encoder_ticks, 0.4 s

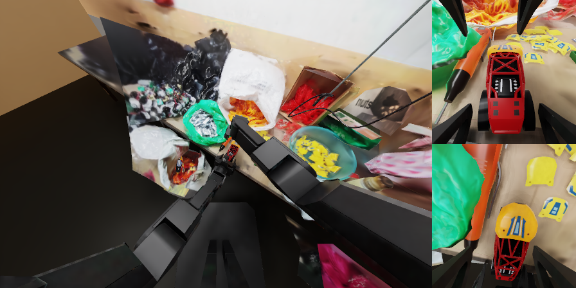R joints -33 1 40 -56 -34 -50 74, 585 -81 81, 4 3 -100, -34 -94 -4, 68. L joints 2 4 -33 55 1 5 11, 497 -50 25, 83 -45 -34, -48 -88 0, 74. Torso joints 0. Base. Camera 216 23 681, 50 0 -87, 0 -100 0
1677,2055,2499,1411,1664,1474,2886,68,2076,2094,1678,2673,2054,2102,2175,74,0,0,0,2048

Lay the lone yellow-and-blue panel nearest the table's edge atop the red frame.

1679,2176,2608,1333,1597,1736,2909,63,2074,2079,1652,2690,2077,2113,2169,74,0,0,0,2049
